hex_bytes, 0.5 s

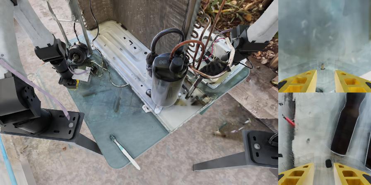R 318 688 461, -23 95 22, 71 1 70, 23. L -360 696 408, 1 100 -3, -6 -3 -100, 21. Camera 722, -6 89 45, 100 7 0

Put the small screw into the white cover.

802800802800800800BFE7FF7FD802800800800C82
